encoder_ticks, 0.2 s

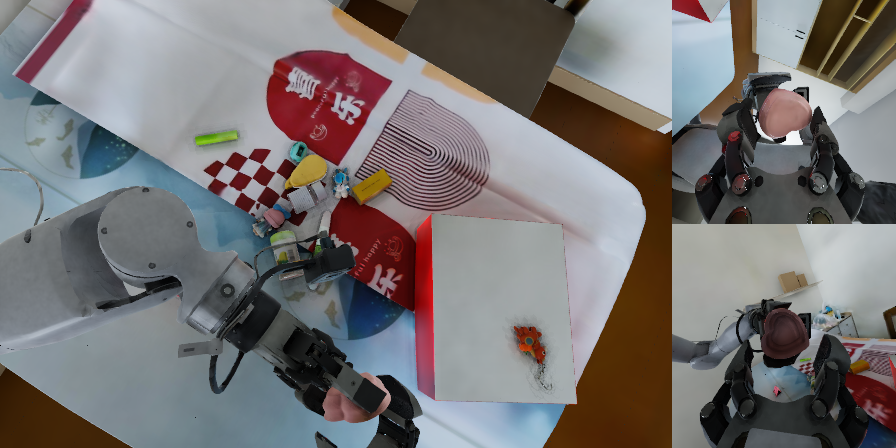R joints -82 -48 39 -110 -44 -15 -39, 336 -20 292, 58 66 48, 81 -42 -41, 88. L joints 53 -53 -52 -103 -44 32 -57, 344 -11 301, -11 -96 -25, 27 -27 92, 70. Camera 395 42 754, 20 11 -97, 50 -87 0
1115,1505,2496,799,1549,1877,1601,88,2646,1442,1455,876,1545,2412,1401,70

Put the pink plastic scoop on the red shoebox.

1118,1500,2495,802,1550,1878,1605,81,2646,1442,1455,876,1545,2412,1401,65
